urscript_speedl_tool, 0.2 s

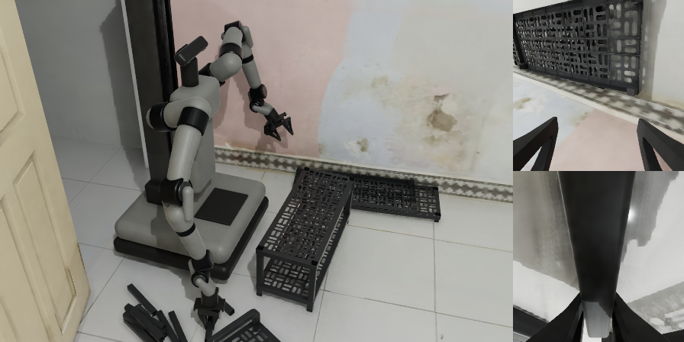R -160 1434 1154, -2 95 -31, 100 0 -4, 21. L 129 1167 1988, 56 81 -17, -78 58 24, 66. Camera 1451, 0 56 83, 100 0 0

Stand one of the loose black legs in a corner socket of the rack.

speedl(in_tool([-0.011, -0.004, -0.045, 0.01, 0.01, -0.02]), a=5) # right
rq_move(232) # right
speedl(in_tool([0.000, 0.000, 0.000, 0.00, 0.00, 0.00]), a=5) # left
rq_move(68) # left
